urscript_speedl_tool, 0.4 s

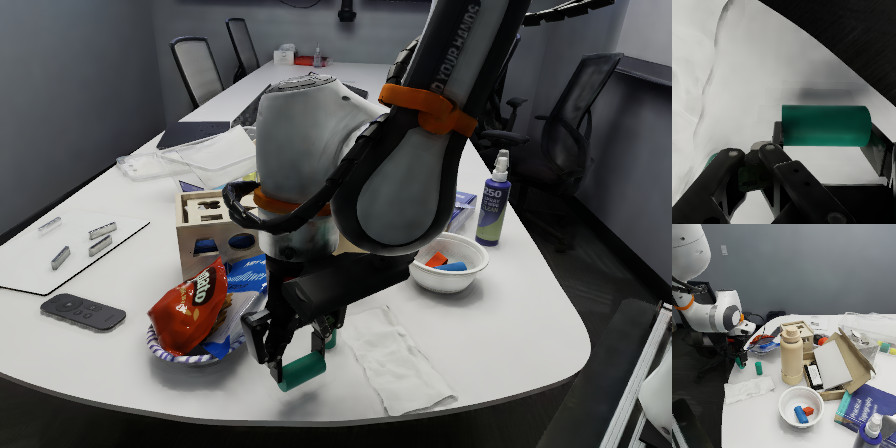R -34 412 442, 0 100 -2, -79 -1 -61, 60. Camera 457, 1 44 90, 100 -3 0

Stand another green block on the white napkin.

speedl(in_tool([0.000, 0.005, 0.030, 0.00, 0.00, 0.00]), a=5)
rq_move(198)
